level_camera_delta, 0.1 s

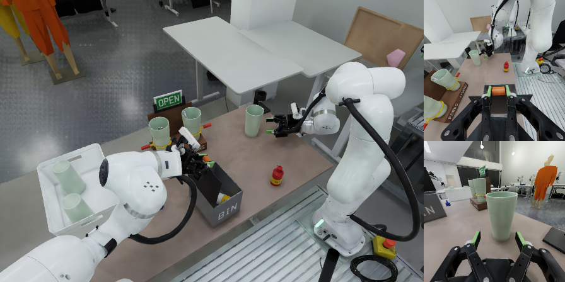R 285 909 992, -98 14 13, 14 2 99, 83. L -12 671 558, 71 48 51, 58 0 -81, 31. Camera 982, 1 72 70, 100 -1 0

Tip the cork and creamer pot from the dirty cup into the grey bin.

R494501505501502500499 L500500500500500500469
